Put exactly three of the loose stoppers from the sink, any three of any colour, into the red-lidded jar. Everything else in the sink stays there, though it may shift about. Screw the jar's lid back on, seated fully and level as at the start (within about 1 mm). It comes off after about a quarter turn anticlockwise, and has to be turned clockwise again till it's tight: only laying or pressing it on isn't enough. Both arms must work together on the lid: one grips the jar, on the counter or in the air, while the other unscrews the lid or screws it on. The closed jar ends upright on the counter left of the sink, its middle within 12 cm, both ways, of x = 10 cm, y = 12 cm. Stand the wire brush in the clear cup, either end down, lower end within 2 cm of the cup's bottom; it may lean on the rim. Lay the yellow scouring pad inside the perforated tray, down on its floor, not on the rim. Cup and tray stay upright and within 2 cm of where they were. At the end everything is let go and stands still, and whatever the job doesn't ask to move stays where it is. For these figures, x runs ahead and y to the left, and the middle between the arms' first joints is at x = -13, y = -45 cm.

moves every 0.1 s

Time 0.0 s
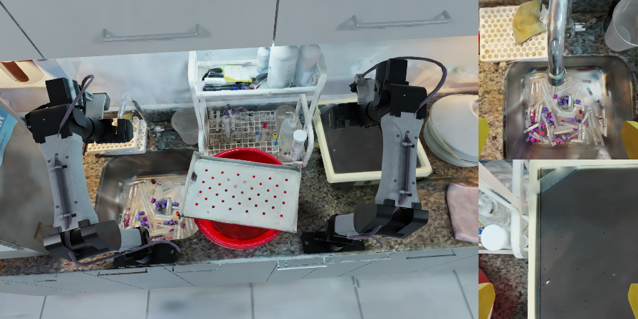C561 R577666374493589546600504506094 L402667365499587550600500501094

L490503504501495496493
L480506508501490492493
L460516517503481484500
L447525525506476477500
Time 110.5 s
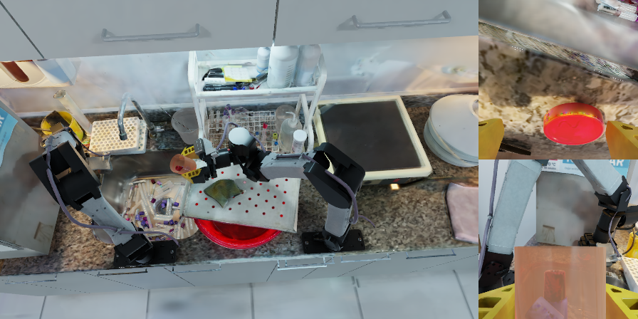C561 R452682346403501477477492597050 L350735360474596488535498406072

L479480478489510531500
L482481483490506527500
L485482486492503523500
L488482491496501518500
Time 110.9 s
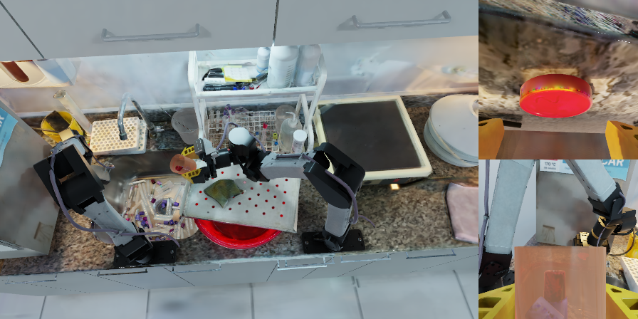C561 R452682346403501477477492597050 L345734354452586480529495405072

L491481495498501514500
L495481499500501510500
L497482502502501508500
L499484503503501506500
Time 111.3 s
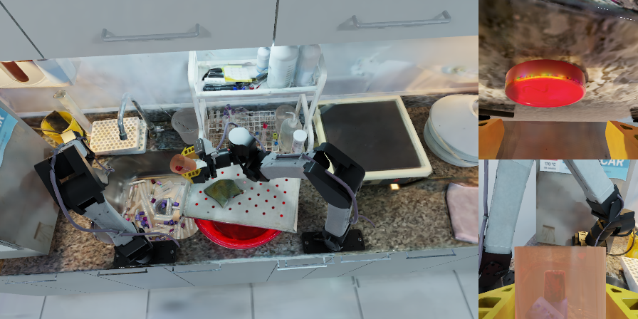C561 R452682346403501477477492597050 L343733352446581477530493405072

L500485504503501505500
L501485505503501504500
L501486505503501504500
L500488504503501503500
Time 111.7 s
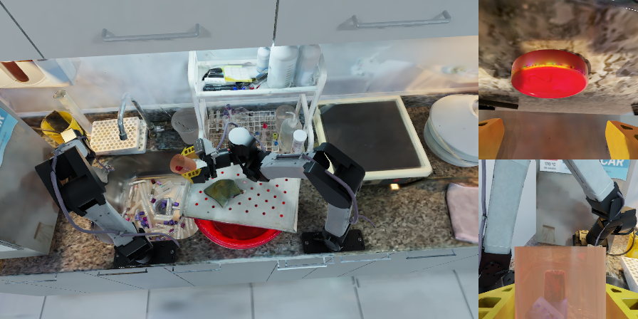C561 R452682346403501477477492597050 L343730353444580479529496404072

L500493502
L500498500
hold
hold
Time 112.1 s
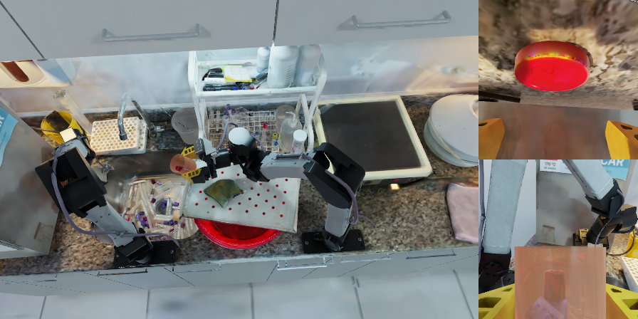C561 R452682346403501477477492597050 L343729353443580480529497404072

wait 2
L500505501
L500509502
L501513502
L501517501
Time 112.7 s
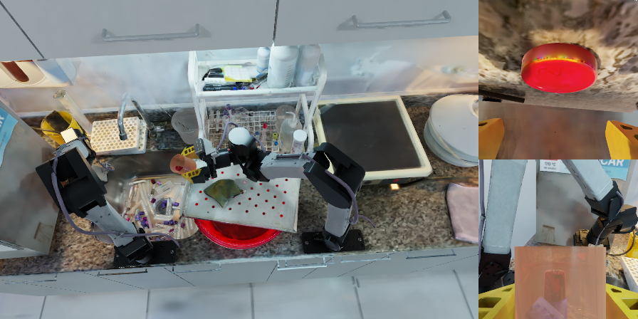C561 R452682346403501477477492597050 L343730354442579482529500404072

L502521499
L502524497497499498500
L503526496496499497500
L502525496496499497500
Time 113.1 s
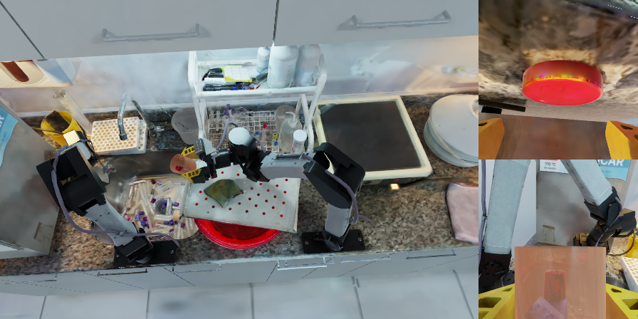C561 R452682346403501477477492597050 L343733355441579483529500404072

L502520497496499498500
L502516497497499498500
L502514497497499498500
L502513496497499498500
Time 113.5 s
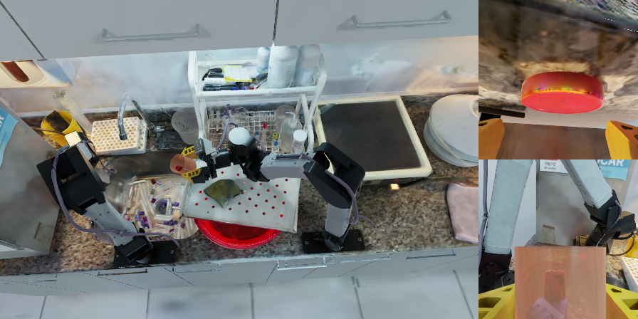C561 R452682346403501477477492597050 L343735355441579483528500404072

L502513496497499498500
L502513497497499498500
L501510497497499498500
L501506498
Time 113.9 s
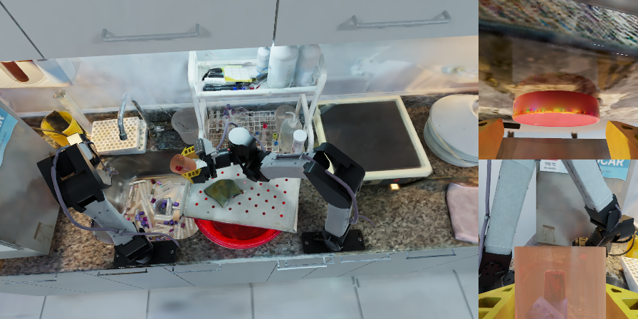C561 R452682346403501477477492597050 L344738354443580480529497404072

hold
hold
hold
L500500500500500500469
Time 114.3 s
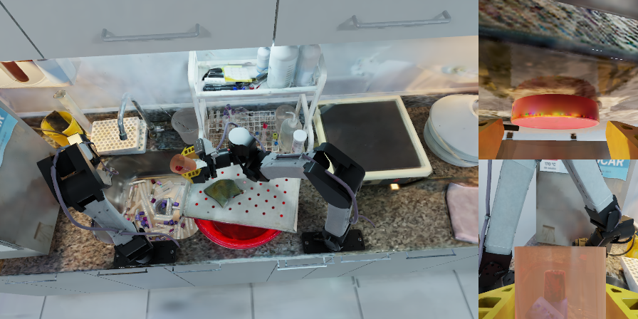C561 R452682346403501477477492597050 L344738354443580480529497404065

L499500500500500500469
L500500500500500500484
L500500501500500500485
L500500501500500500484
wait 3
L501490511503502502490
L503480520505504503490
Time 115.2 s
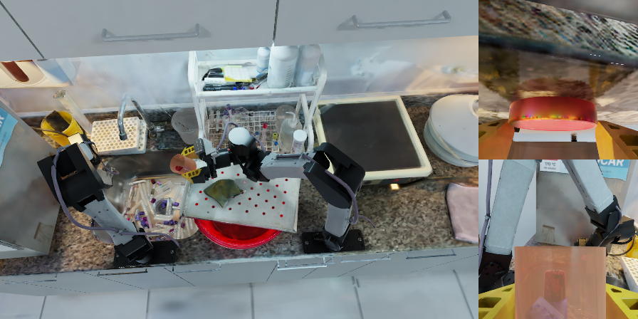C561 R452682346403501477477492597050 L344738355443580480528497404057

L512479534505505502490
L518478544504505502490
L521483539504501501490
L520492527502496501490
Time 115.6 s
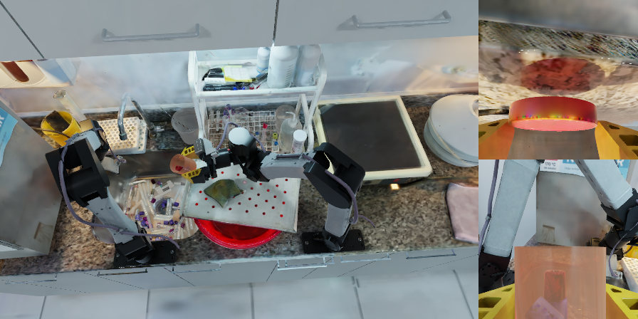C561 R452682346403501477477492597050 L351733366442580484522497402057

L512504504500492500490
L505510493500491501490
L499510493501493501490
L498509496501496501490
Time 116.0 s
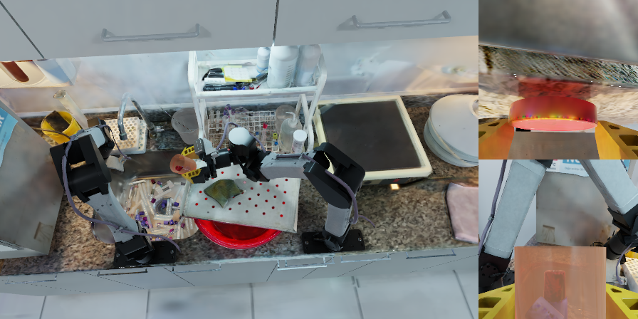C561 R452682346403501477477492597050 L354735367443580480528496404057

L499510497
L499510497
L499508497
L499506496
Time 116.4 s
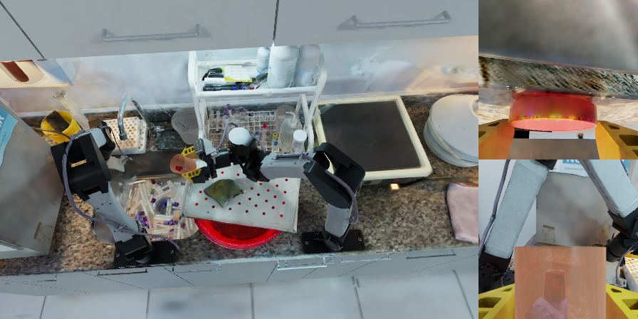C561 R452682346403501477477492597050 L354737367443580480529496404057

L499504496
L499504496
L499503496
L499503497
L499502497
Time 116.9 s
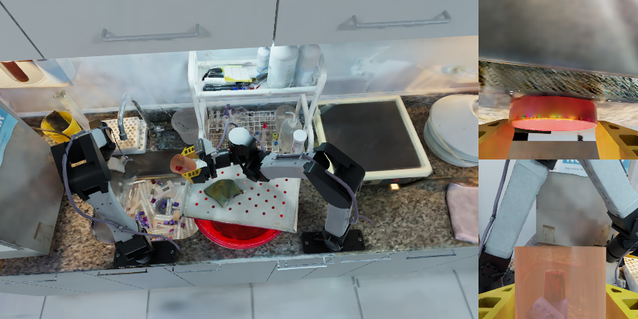C561 R452682346403501477477492597050 L354738366443580480529496404057

L499502498
L499501499
hold
hold
hold
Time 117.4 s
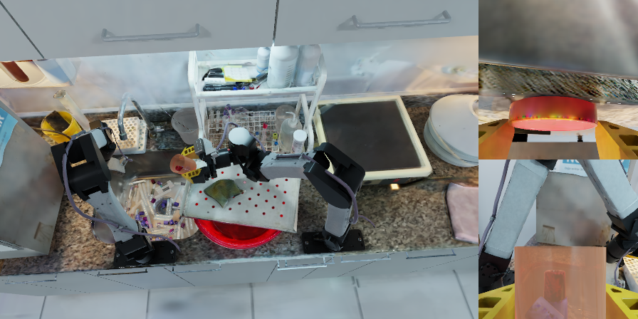C561 R452682346403501477477492597050 L354738366443579479529496404057

L500500500501500500516
L500500500501500500517
L500500500501500500512
hold
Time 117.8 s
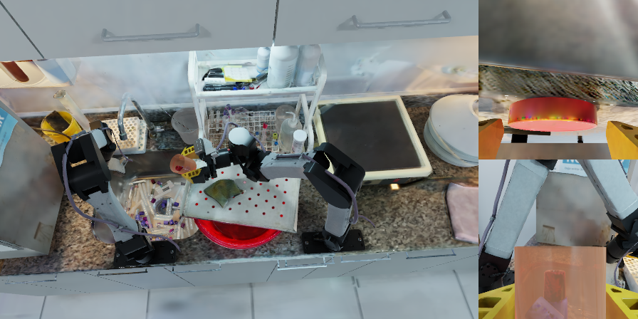C561 R452682346403501477477492597050 L354739366443580480529496404072

L501498501502499495500
L501498500504497490500
L501497502509495479500
L501493506513493472500
L502494512516493470500
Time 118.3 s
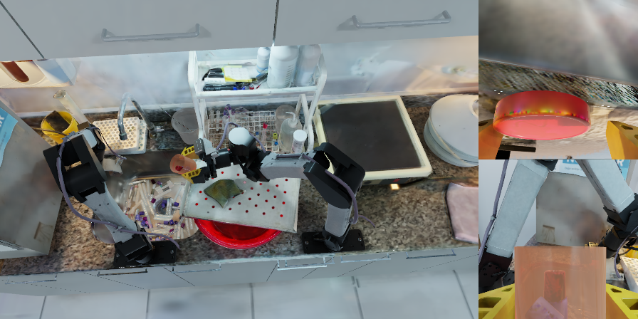C561 R452682346403501477477492597050 L353739363460589479537494407072

L505497516517495470500
L508499516515497474500
L509501515513499478500
L509502513510500483500
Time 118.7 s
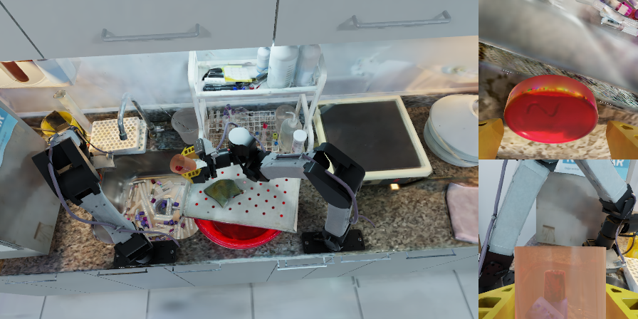C561 R452682346403501477477492597050 L353740364480597487542497409072

L507500512508501487500
L505498511506501491500
L503497510505502494500
L502496509504502496500
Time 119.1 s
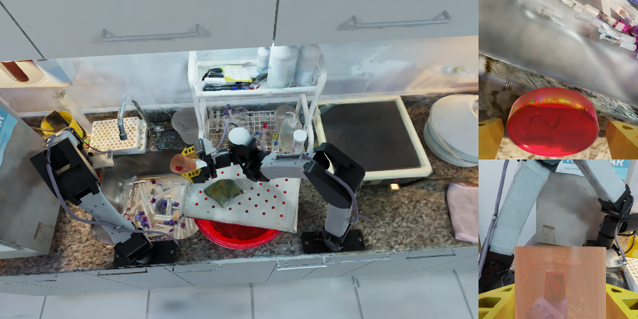C561 R452682346403501477477492597050 L354741365489599492543497410072

L500496507503502497500
L500496507503501497500
L500497506503501498500
L500498504
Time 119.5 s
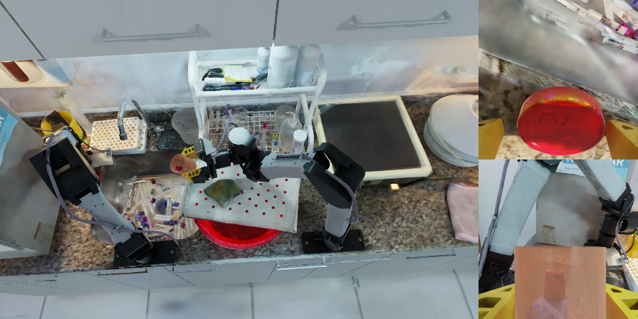C561 R452682346403501477477492597050 L354740366491599494542499409072

L500499502
L500499501
hold
hold
hold
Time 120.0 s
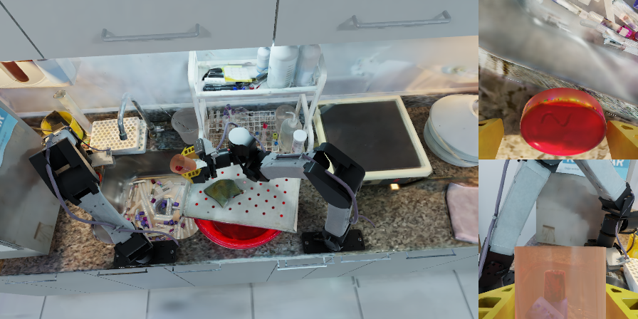C561 R452682346403501477477492597050 L354740367491599495541499409072

L501501497499500500468
L501503495499500500468
L501503495499500500483
L501503495499500500484
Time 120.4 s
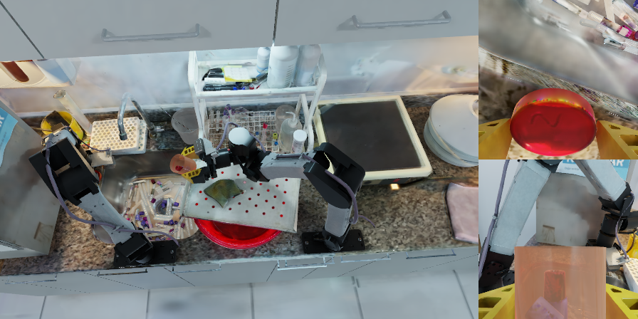C561 R452682346403501477477492597050 L354740367491599495541499409058

L502503495499500500484
L503503495
L503503494
L503503494
L503502495
L503502495
L503502495
L502502495
L502503496
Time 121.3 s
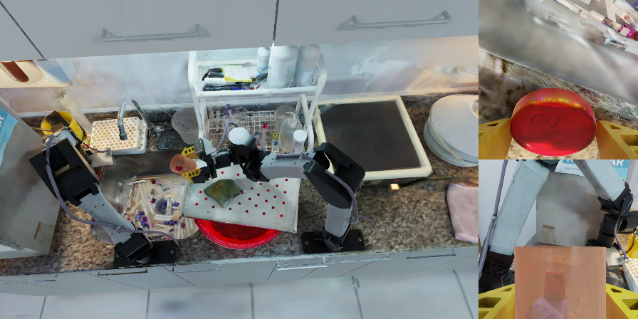C561 R452682346403501477477492597050 L354740366491599496541500409058

L502502496
L502503496
L501502497
L501502497
L501502497
L501502497
L501502497
L501502497
L501502497
L501502497
L501502497
L501502497
L498489502502500501490
L495476506505500503490
L500467502504498503490
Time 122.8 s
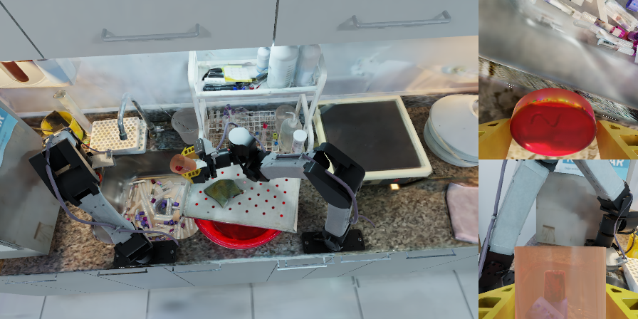C561 R452682346403501477477492597050 L356740364493599493541496409058

L503457502506497503490
L507449505511489503490
L511446508514482503490
L517448509516473500490
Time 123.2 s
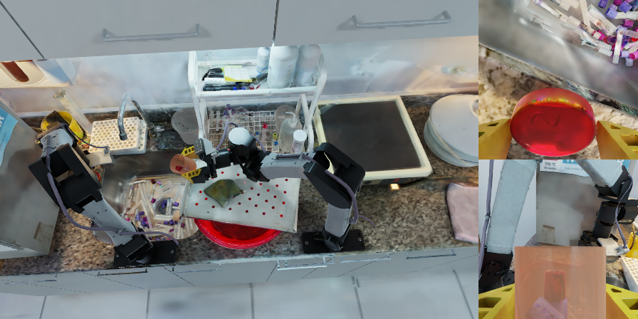C561 R452682346403501477477492597050 L360729360494600493550497414058

L523451508517467497490
L528454508517461494490
L532455509516456492490
L534456510515454491490
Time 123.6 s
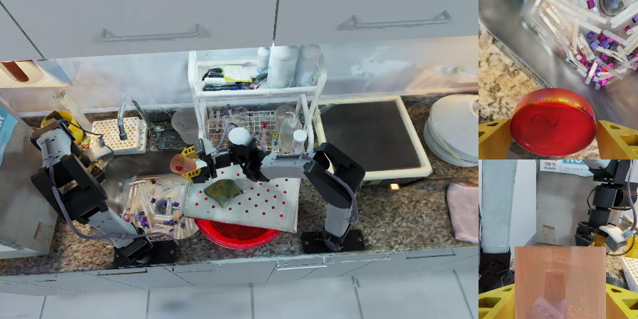C561 R452682346403501477477492597050 L369718356501600500578499438058

L534456510515453489490
L534456509514452488490
L535456509513452487490
L536456509511452485490
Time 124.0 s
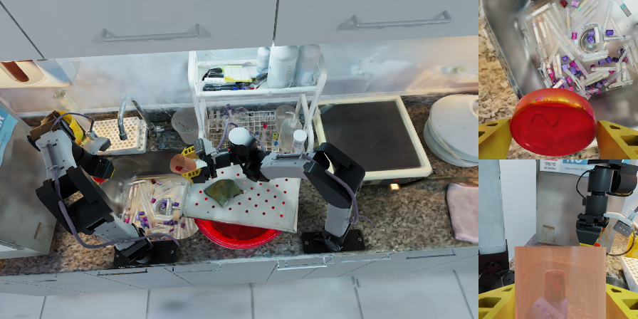C561 R452682346403501477477492597050 L380709354511599508597491479058

L536455509510453484490
L538453509509453483490
L539450511509453483490
L542446512509455483490
